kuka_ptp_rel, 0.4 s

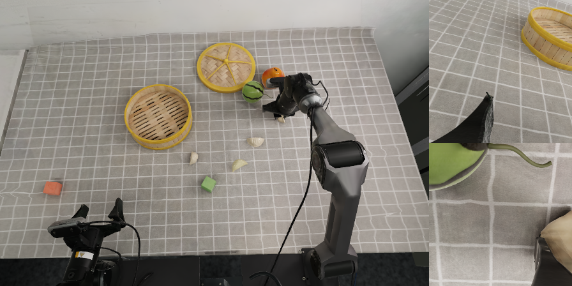R joints 6 128 -102 0 61 4, 473 -255 17, 10 0 -100, 3 -100 0, 17. L joints 1 0 0 -5 27 -10, 171 292 114, 92 -3 -40, 8 -97 24, 100. Camera 28 -15 872, 38 -1 -92, -5 -100 -1

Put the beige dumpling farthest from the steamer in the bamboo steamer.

R: PTP_REL {A1 0.67, A2 -5.04, A3 1.32, A4 -0.33, A5 0.33, A6 0.25}
R: GRIP(10.8)
